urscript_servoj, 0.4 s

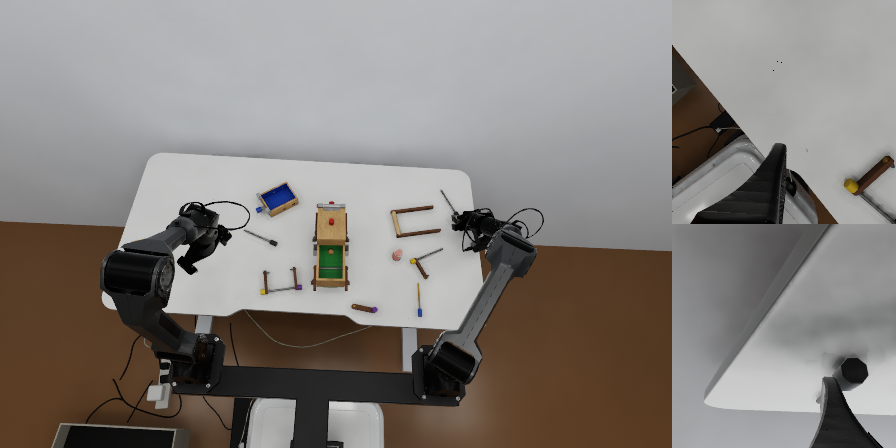R joints -30 157 -102 80 39 59, 521 -451 28, 61 29 -73, -41 91 2, 37. L joints -6 92 -45 16 40 -70, 267 321 192, 8 11 -99, 80 -60 0, 97. Camera -146 -27 1200, 47 0 -89, 5 -100 2
servoj([-0.5166, 2.7325, -1.7763, 1.3913, 0.6830, 1.0371]) # right
rq_move(160) # right
servoj([-0.1050, 1.6103, -0.7783, 0.2771, 0.7007, -1.2262]) # left
rq_move(8) # left

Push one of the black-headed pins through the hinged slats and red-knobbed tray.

servoj([-0.4868, 2.7924, -1.8716, 1.3626, 0.6520, 1.0821]) # right
rq_move(163) # right
